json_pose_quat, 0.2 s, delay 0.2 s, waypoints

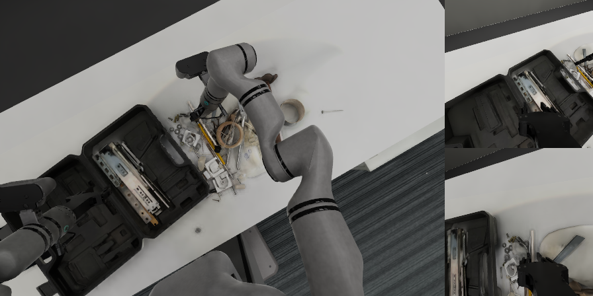R 415 -210 22, 4 31 -95, 6 -95 -31, 23. L 342 131 136, 26 -11 -96, -38 -93 1, 44. Camera 246 -192 706, 6 -5 -100, -49 -87 1
{"right": {"position": [0.415, -0.210, 0.022], "rotation": [0.159, -0.987, -0.029, -0.023], "gripper": 0.023}, "left": {"position": [0.342, 0.131, 0.136], "rotation": [0.030, 0.971, -0.190, 0.141], "gripper": 0.044}}

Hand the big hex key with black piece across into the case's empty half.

{"right": {"position": [0.414, -0.207, 0.013], "rotation": [0.157, -0.987, -0.027, -0.017]}, "left": {"rotation": [0.028, 0.971, -0.188, 0.145], "gripper": 0.043}}
